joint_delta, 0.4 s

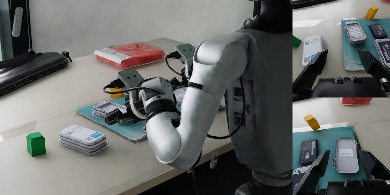R joints -30 -11 13 -15 58 56 -65, 355 -97 44, 79 -10 -60, -13 -99 0, 72. L joints -3 33 1 -44 -66 60 47, 276 161 56, 83 0 -55, 0 -100 0, 74. Camera -626 849 550, 71 -60 -37, -65 -76 0

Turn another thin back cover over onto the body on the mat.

R494483501530481471533500 L500500500500500500500501
